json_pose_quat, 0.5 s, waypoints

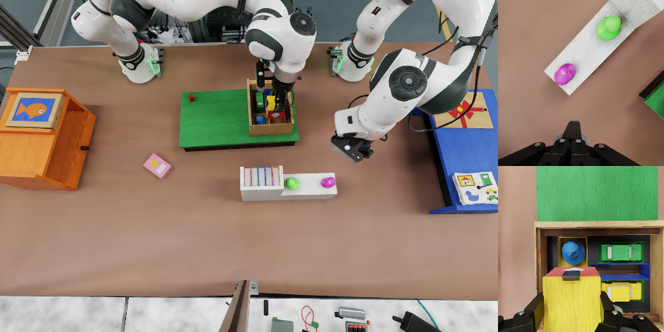R 331 118 236, -1 -11 -99, -100 -6 2, 62. L 548 331 293, 0 0 -100, -70 -71 0, 0. Camera 853 32 1049, -32 -1 -95, 0 100 -1
{"right": {"position": [0.331, 0.118, 0.236], "rotation": [0.045, 0.728, -0.683, 0.035], "gripper": 0.062}, "left": {"position": [0.548, 0.331, 0.293], "rotation": [0.000, -0.925, 0.379, 0.001], "gripper": 0.000}}

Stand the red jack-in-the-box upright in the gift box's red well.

{"right": {"position": [0.323, 0.125, 0.236], "rotation": [0.034, 0.725, -0.687, 0.036], "gripper": 0.022}, "left": {"position": [0.549, 0.332, 0.294], "rotation": [-0.001, -0.926, 0.378, 0.000]}}
